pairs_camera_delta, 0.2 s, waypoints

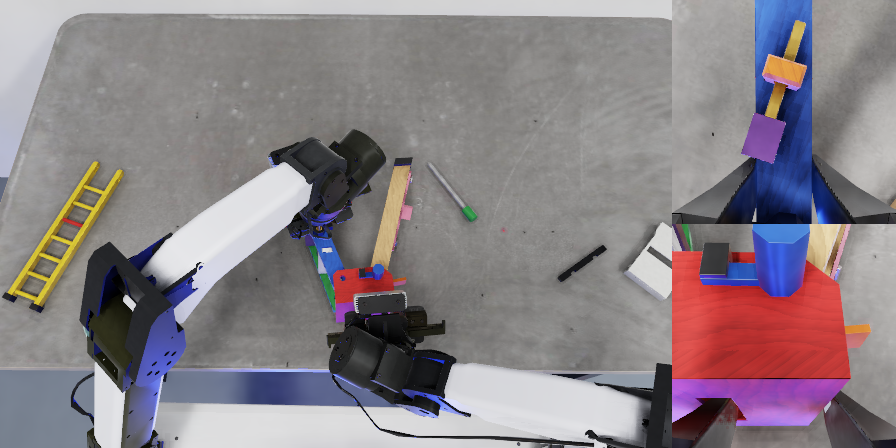R 67 129 789, -6 -36 93, 100 -8 3, 41. L -36 -11 805, -12 15 98, 92 -34 17, 26. Camera 839, 0 -41 -91

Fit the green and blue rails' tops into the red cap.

R: position x=-7 y=-1 z=+0 rotation rx=+0.1 ry=-0.1 rz=+0.9 grip=-41 | L: position x=+0 y=-1 z=+1 rotation rx=+0.2 ry=+0.6 rz=+0.0 grip=-26
